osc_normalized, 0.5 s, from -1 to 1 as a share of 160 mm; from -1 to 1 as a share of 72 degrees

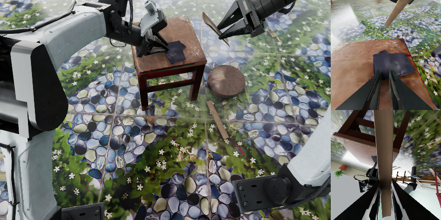R 425 -199 348, 10 70 -71, -94 -17 -29, 24. L 474 -43 264, 0 -86 -51, -100 -1 0, 20. Camera 67 18 677, 40 -7 -92, -14 -99 2

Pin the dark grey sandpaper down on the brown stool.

[-0.005, -0.225, -0.280, -0.161, -0.039, 0.108, 1.00, -0.001, 0.001, 0.001, 0.000, 0.000, 0.000, 0.59]
